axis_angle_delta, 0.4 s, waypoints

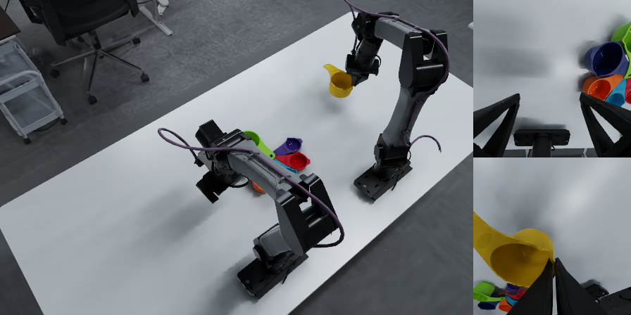R 276 -374 110, 3 2 -100, -77 -64 -4, 3. L 230 221 121, 17 -1 -99, 8 -100 3, 89. Camera -193 520 1059, 42 -35 -84, -62 -78 1

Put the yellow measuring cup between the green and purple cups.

right position: 1.4 6.5 -0.6; rotation: 0.01 0.02 1.00 29.9; gripper: 0.0
left position: 0.0 0.0 0.0; rotation: 0.01 -0.75 -0.67 0.1; gripper: 8.9
